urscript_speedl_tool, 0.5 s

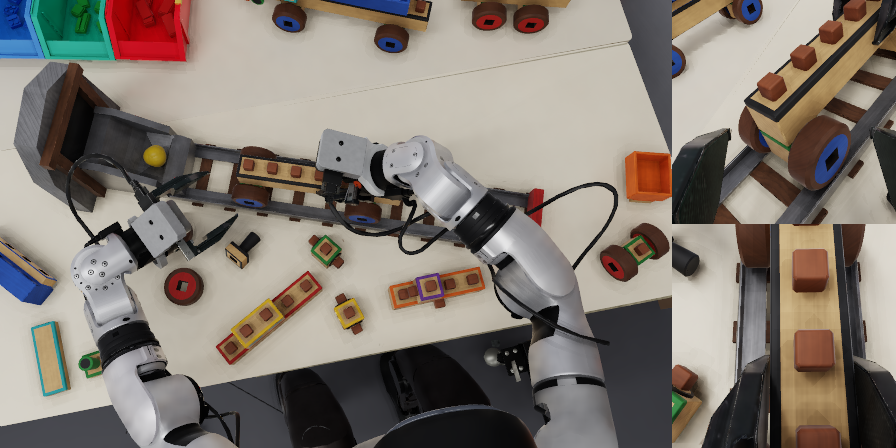R -15 754 242, -71 70 10, 15 0 99, 32. L -155 722 207, 74 28 61, 55 27 -79, 62. Camera 822, 0 97 23, 100 0 0

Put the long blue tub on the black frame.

speedl(in_tool([-0.010, 0.001, 0.001, -0.01, -0.03, 0.03]), a=5) # right
rq_move(120) # right
speedl(in_tool([0.000, 0.000, 0.000, 0.00, 0.00, 0.00]), a=5) # left
rq_move(75) # left
